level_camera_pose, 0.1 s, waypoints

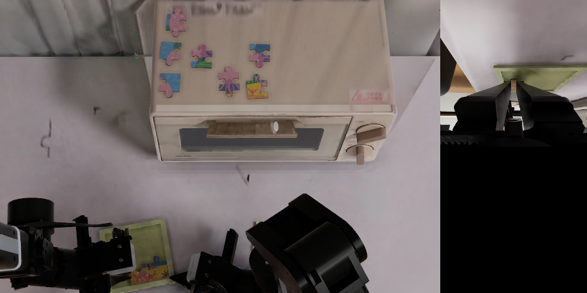R -66 1100 263, -92 34 20, -21 0 -98, 0. L -152 1096 268, 64 77 10, -16 1 99, 7. Camera 1112, 0 91 41, 100 0 0
R483775316408534520479500402000 L462774317564577510484501599007

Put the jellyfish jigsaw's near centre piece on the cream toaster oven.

R483775316408535520479500402000 L462771317564577510484501599000
